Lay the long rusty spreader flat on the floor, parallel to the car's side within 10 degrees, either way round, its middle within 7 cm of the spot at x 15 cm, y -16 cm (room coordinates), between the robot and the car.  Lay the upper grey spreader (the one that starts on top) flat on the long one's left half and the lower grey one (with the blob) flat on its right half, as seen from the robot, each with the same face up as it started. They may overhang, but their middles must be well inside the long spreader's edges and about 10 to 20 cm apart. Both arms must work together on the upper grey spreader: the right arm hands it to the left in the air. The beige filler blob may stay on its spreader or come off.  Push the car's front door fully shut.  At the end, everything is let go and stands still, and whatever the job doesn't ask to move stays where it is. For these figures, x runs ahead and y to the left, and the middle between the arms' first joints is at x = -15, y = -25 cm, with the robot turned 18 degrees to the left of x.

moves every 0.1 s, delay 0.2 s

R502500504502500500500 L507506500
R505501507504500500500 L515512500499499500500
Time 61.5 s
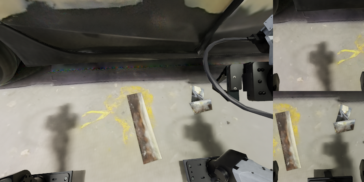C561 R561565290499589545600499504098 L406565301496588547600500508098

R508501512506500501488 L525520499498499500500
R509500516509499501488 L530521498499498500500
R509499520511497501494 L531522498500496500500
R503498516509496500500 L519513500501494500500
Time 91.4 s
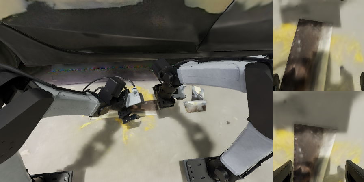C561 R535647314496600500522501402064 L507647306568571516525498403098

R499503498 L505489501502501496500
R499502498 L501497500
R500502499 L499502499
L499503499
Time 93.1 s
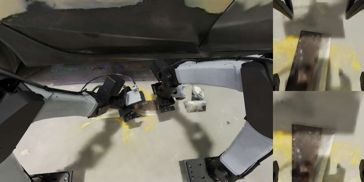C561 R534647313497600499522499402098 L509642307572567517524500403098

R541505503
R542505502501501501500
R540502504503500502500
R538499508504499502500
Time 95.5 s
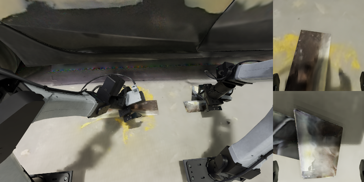C561 R598658319496600498510498400098 L509643307572568517524499403098

R510502503
R507502502
R504501501
hold
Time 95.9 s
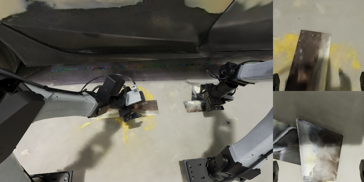C561 R601658320496600498510498400098 L509643307571568517524499403098

hold
hold
R500508499502501501500
R498515498502502501500
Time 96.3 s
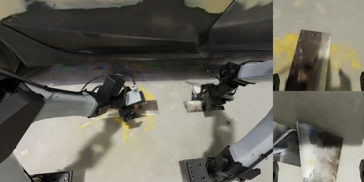C561 R601658320496600498510499401098 L509643307571568517524499403098

R496521496502503502500
R495522494501504502500
R496516496501504502500
R497512499502503501500
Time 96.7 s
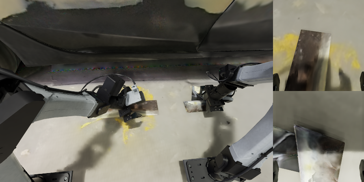C561 R601663318496600498510499400098 L509643307571568517524499403098

R498511500502502501500
R498512499
R497511498
R497510497
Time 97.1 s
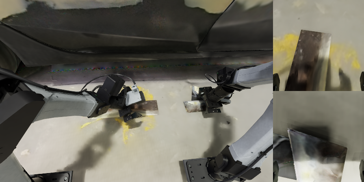C561 R601666319496600500508500400098 L509643307572568517524499403098

R497510498
R497509497
R497507496
R497505496
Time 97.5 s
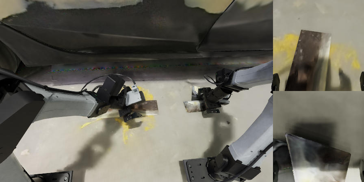C561 R601668319496600500508500400098 L509643307572568517524499403098

R497505496
R497505496
R497505496
R497504496
R497504495
R497504495
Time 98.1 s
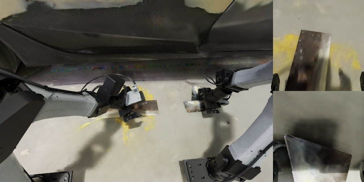C561 R601668319495600501508501400098 L509643307572568517524499403098

R497504495
R497504495
R497504494
R497504494
R497503494499501501487
R497502494499501501487
R497503494499501501483
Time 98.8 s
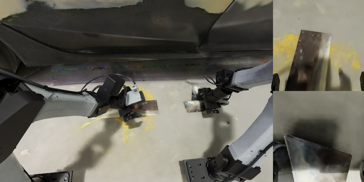C561 R601668319495600501507501400090 L509643307572568517524499403098

R497503495499500501490
R497503496499500501488
R498500496499500501493
R498500496498500501489
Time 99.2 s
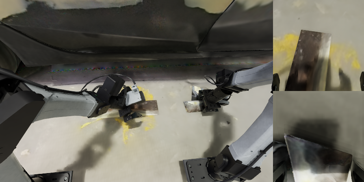C561 R601668319496600502507502400074 L509643307572568517524499403098

R498500496498500501492
R498500495498500501495
R498500495
R498500495
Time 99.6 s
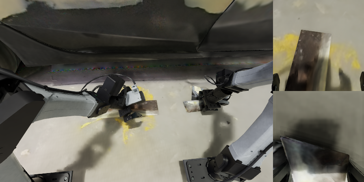C561 R601668319495600502507502400067 L509643307572568517524499403098

R498494495498500501506
R498488495
R498473495
R498459496
R500461501
R502469508503500499500
R502481510504500499500
R502487509504500499500
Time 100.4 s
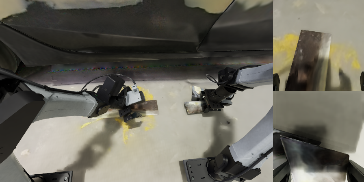C561 R600661316494600497507498400067 L509643307572568517524499403098

R503487511504500498500
R503487511505500498500
R504488511505500498500
R504490510504500498500
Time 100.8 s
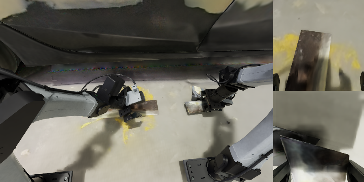C561 R600660316493600496507497400067 L509643307572568517524499403098

R503495507
R501499503
hold
hold
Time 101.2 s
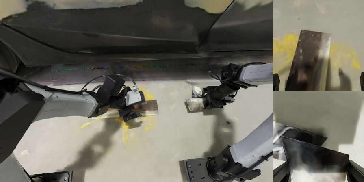C561 R600657318495600500507501400067 L509643307572568517524499403098

hold
R493498498
R486495498
R473489496500498500500
R463485494500497500500
R462486491
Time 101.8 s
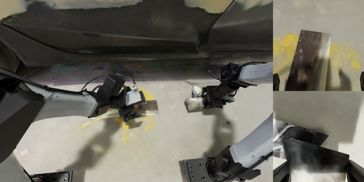C561 R598656319495600501507502400067 L509643307572568517524499403098

R461488490498498500500
R460490489
R461492488497499500500
R460492488
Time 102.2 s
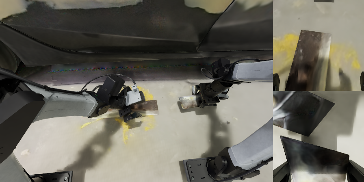C561 R583650319495600502513503401067 L509643307572568517524499403098

R460493488497500500500
R461495488497500500500
R460496488497499500500
R460496489498500499500
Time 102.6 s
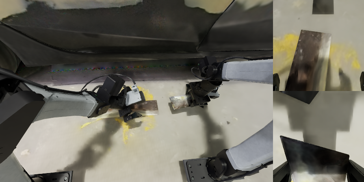C561 R571647318495600501516502401067 L509643307572568517524499403098

R461496491499500499500
R460496494499500499500
R459496496500500499500
R461497498
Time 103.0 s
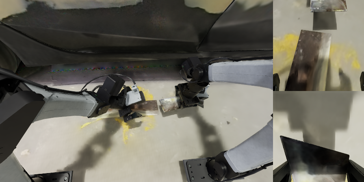C561 R556646314495600499520500402067 L509643307572568517524499403098

R464501497500500499500
R471504496
R476507496498501498500
R481509496497501498500
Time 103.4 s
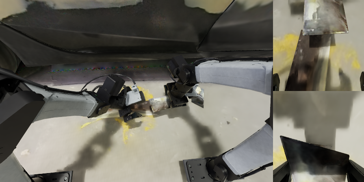C561 R545644315494600502522503402067 L509643307572568517524499403098

R485509496497500498500
R489509496498500498500
R491508496498500498500
R491508496498500498500
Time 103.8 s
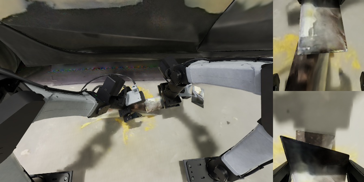C561 R539644314494600501522503402067 L509643307572568517524499403098

R491508497498499498500
R491509498498499498500
R492509497498499497500
R494509497498499497500
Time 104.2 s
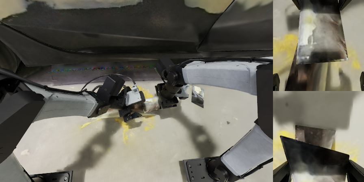C561 R535644314494600501522503403067 L509643307572568517524499403098

R497508497498500497500
R500508497498500498500
R501508498498500498500
R501508498498499498500
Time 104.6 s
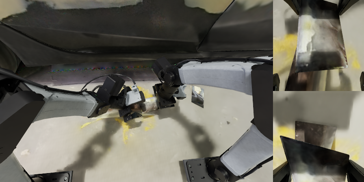C561 R534645314494600501522503403067 L509643307572568517524499403098

R501508498498499498500
R501506498
R500503499
hold
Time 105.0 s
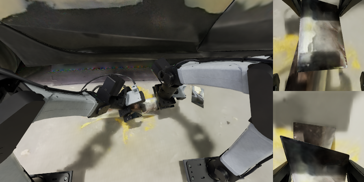C561 R535646313496600499522500403067 L509643307572568517524499403098

hold
hold
hold
hold
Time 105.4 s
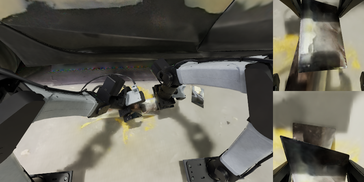C561 R534646313496600500523501403067 L509643307572568517524499403098

L508504500
L515507500500499500500
L519508500
L516504499
L515502500
L513502503
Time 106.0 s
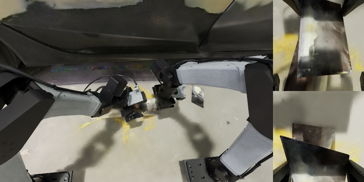C561 R534646313496600500523500403067 L512646307570569517525499403098

L512504504
L512504502
L511503501
L511502500
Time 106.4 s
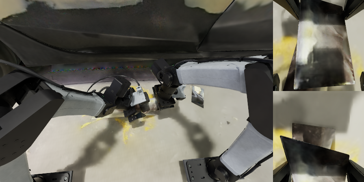C561 R534646313496600500523500403067 L514648308570569518525499403098

L511501501
L509500500501499499488
L508499500501499499488
L507499499501500499484
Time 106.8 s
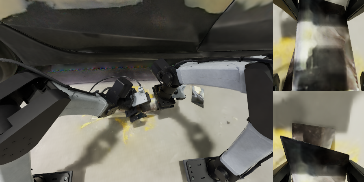C561 R534646313496600500523500403067 L515649309570569518526499403093

L506499499501500499490
L506499499501500499489
L505499500501500499493
L504499501501500499489
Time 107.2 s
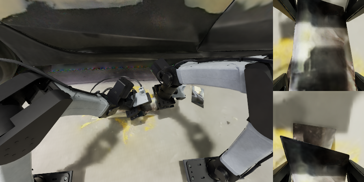C561 R534646313496600500523501403067 L516649308570569518526499403074

L503498502501500499492
R499500498 L502498503501500499495
R499500498 L502498503501500499495
R499500498 L502498502501500499495
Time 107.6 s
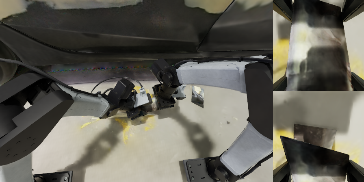C561 R535646314497600501523501403067 L517650308571569518525499403069

R499500498 L501498502501499499505
R499500498 L501498502
R499500498 L501498502
R500500498 L501498502
L501498502
L501498502
R499500498 L501498502
R499500498 L501498502
L501497501
R499500498 L501498501
R499500498499501500532 L500498501
R499500499499501500532 L500498501
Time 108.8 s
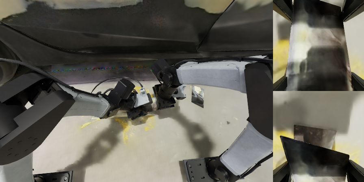C561 R535646314497600501523501403067 L517650308571568518525498403069

R500499500500501500519
R502498506503501499500 L497504494498502502500
R508496507503501498500 L496505494497502503500
R512493508503501498500 L496505494497502503500
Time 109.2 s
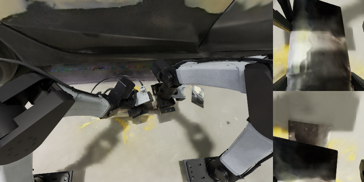C561 R534646312495600497523498403098 L518648310572566521528501404069

R525491512504498497500 L489506494498503502500
R536488515505494497500 L482506495498504502500
R542490518507489495500 L470507496499505501500
R543493517509484494500 L459508497499506501500
R538498514509482492500 L459504497499507500500
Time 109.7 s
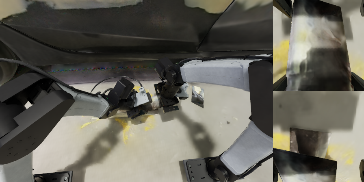C561 R541645314495600497525498403098 L514650309571568519526500404069

R537500515510481492500 L461499497501509498500
R536500519511480492500 L464495496502511497500
R537498522512481492500 L464495494502511497500
R538498523513481492500 L462497493501511497500
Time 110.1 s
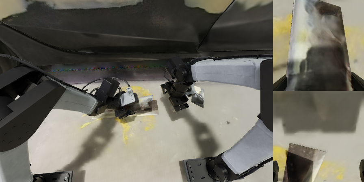C561 R552647315500600499543499410098 L498655311570570517524499403069

R538498523513480491500 L461498491500512497500
R538498523513481491500 L463498490500512497500
R538498524513480491500 L462498489500512497500
R539497524514480491500 L462500487499512497500
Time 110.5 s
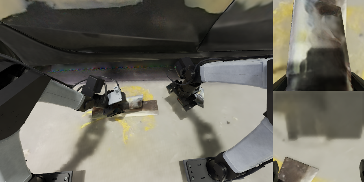C561 R561649318503600504557502418098 L484656313571569514520500402069

R538497524514480491500 L463501486499512497500
R542497526514478490500 L466507486498511497500
R546497528515476489500 L470514487498511496500
R537495526514481490500 L482513487497510496500
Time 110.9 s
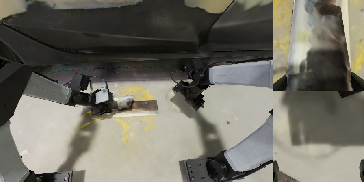C561 R570651320505599509569503428098 L472657314571570512515501401069

R538496525514480489500 L492515485496508496500
R541496527514478489500 L501513484496507496500
R534496524513482490500 L504508487497506495500
R539497524513481490500 L504505489496504495500
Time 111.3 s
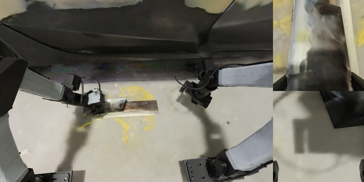C561 R582652324507598519583505444098 L465663313571570508510502401069

R536499523512480490500 L505500491497503495500
R532500521511481491500 L506498492497503495500
R530504520509484492500 L505498492497503496500
R524506518508486493500 L505498492497503496500
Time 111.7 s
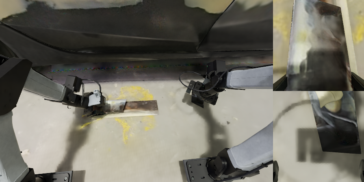C561 R590652328508596526590504457098 L466664313571570508509502400069

R521506517508488494500 L504499492496502496500
R520504517508490494500 L503500492496501497500
R518501517509492494500 L501501494497501499500
R514499515508495495500 L501501497
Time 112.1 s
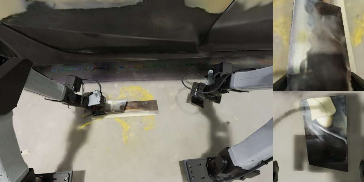C561 R595656329508595529595502468098 L467663312574567505507501400069

R511500515507497496500 L500500499
R510502513506498496500
R511504513505499497500
R512504514506499497500
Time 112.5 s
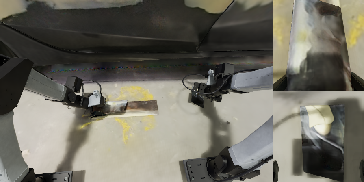C561 R597657331508595531596501472098 L467663311574567504506499400069

R512501515507500497500
R511497517507500496500
R510495516507500496500
R510494516507500496500
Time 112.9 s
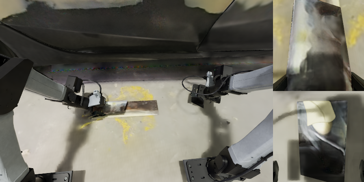C561 R597660331507595531596502473098 L467663311574567504506499400069

R510494514507501496500
R510494514507501497500
R510494513506501497500
R509495511505501497500
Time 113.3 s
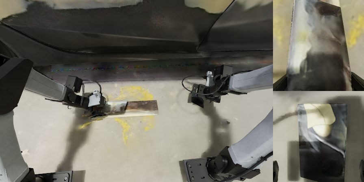C561 R597660332507594532596501474098 L467663311574567504506499400069

R507496508504500497500
R504498505502500498500
R503499502
hold
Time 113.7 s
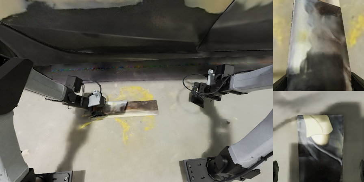C561 R599658334509593536597501474098 L467663311574567504506499400069

hold
hold
hold
hold
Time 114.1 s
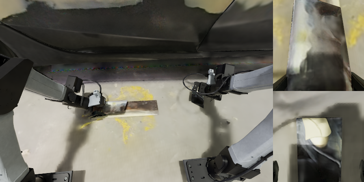C561 R600658335509593537596500474098 L467663311574567504506499400069

hold
R499509498500500500491 L499502500500499503500
R499516498500500500491 L499504500500498505500
R499520497500500500494 L499505500500498506500
R499518497 L500504498499498506500
R500514498 L501504498499498505500
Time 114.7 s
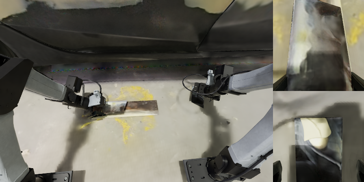C561 R600663334510593536596500474089 L466664311572570504507499400069

R500511499 L500504498499498503500
R500511498 L500504499
R499509497 L500503498
R499508497 L500504497
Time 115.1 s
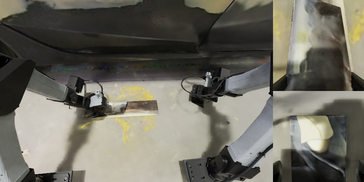C561 R600666335510593536596500474089 L466665311570572505507499400069

R499509497 L500504497
R498509496 L500504496
R498507496 L500504496
R499504496 L500505496
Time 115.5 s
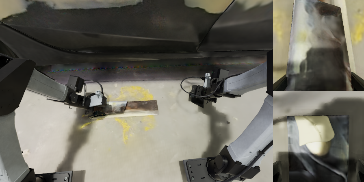C561 R600668335510592537596500474089 L466665312570572505507500400069

R498504494 L500504495
R498504494 L500504495
R498504494 L500504495
R498504494 L500503497
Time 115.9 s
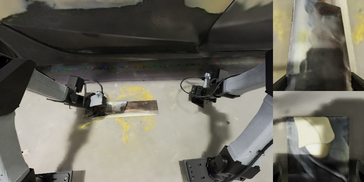C561 R600668336510592538596500474089 L466666311569572505508499400069

R498504494
R497504494
R497504494
R497504494497500502500
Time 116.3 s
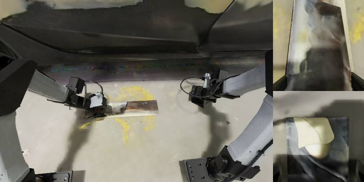C561 R600668336511592538596500474089 L466666311569572505509499400069

R497504494497500502500
R497504494497501502500
R498504494497501501500
R498503494497501501491 L500499500500500500521
R498501494497500501491 L500499500500500500521
R498501495498500501489 L500499500500500500514
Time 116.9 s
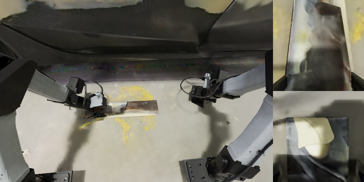C561 R600668336511592538596500474085 L466666311569572505509499400076

R499501496498500501493
R499501496499500501489 L499489500
R499501497499500501492 L499480500
R499496497499500501495 L495468500
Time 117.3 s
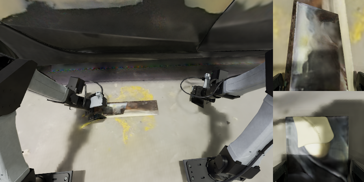C561 R600668335511592538596500473072 L466666310569572505509498400089

R499493497499500501495 L493460503
R499490497499500501495 L491459504
R499489497499500501506 L493471501
R499484498 L493482500
